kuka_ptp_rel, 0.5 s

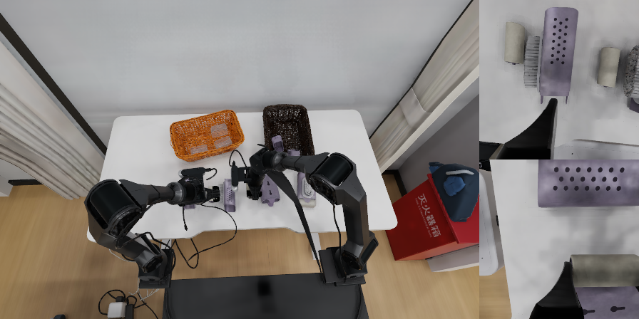R joints 42 119 -72 5 42 -50, 261 -12 80, -1 11 -99, 100 1 -1, 62. L joints -46 89 -30 39 30 -87, 216 176 116, 32 5 -94, 13 -99 -1, 90. Camera -148 47 1014, 50 -2 -87, -1 -100 1

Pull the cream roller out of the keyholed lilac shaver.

R: PTP_REL {A1 0.00, A2 6.40, A3 0.73, A4 0.90, A5 -6.75, A6 -1.46}
R: GRIP(20.3)
L: GRIP(90.5)
